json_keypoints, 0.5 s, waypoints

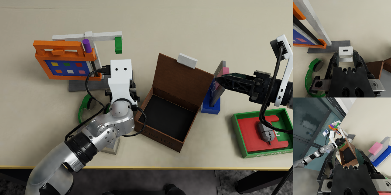R 365 -183 208, 45 85 -26, 54 -49 -68, 56. L 440 51 70, 86 5 -51, 7 -100 3, 36. Camera 78 -9 677, 46 -1 -89, -1 -100 0
{"right": {"points": [310.8, -285.2, 238.8, 344.8, -164.2, 233.4, 385.5, -201.6, 181.9]}, "left": {"points": [336.2, 45.2, 130.8, 441.6, 23.1, 70.9, 437.6, 78.9, 69.4]}}

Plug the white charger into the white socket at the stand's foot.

{"right": {"points": [310.7, -285.4, 238.6, 344.5, -164.2, 233.5, 385.6, -202.0, 181.3]}, "left": {"points": [336.7, 45.5, 125.4, 440.8, 41.4, 65.0, 439.3, 61.3, 64.4]}}
